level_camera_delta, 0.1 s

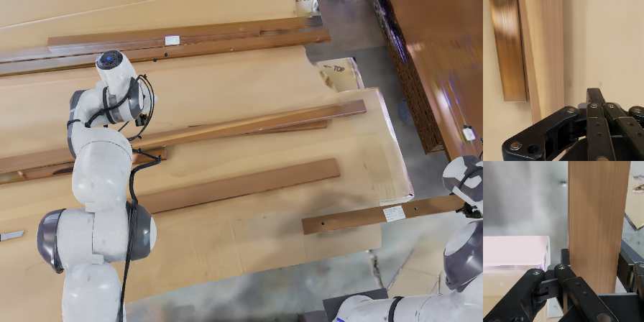R 662 1147 302, 0 100 0, 16 0 -99, 49. L -325 1157 595, 3 100 2, -16 -1 99, 0. Camera 1260, 0 93 36, 100 0 0

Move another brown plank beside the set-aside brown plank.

R500500500500500500460 L508496485500499501540
